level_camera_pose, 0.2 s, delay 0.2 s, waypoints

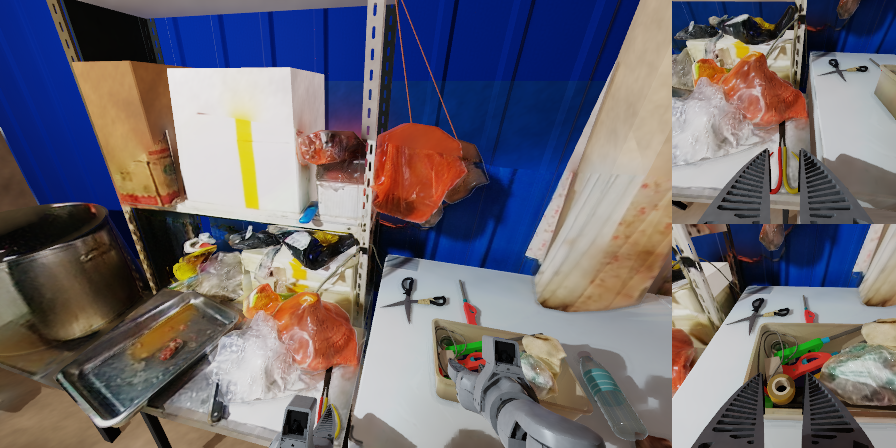R 295 547 402, 18 61 77, 97 0 -22, 53. L -33 592 333, 12 58 81, 99 0 -15, 37. Base. Camera 662, 0 44 90, 100 -1 0
R574637350518561577597500478053 L492648333512558581599500485037 B500500500

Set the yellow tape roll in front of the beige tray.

R574639350518561577597500478054 L492648333512559580599499485038
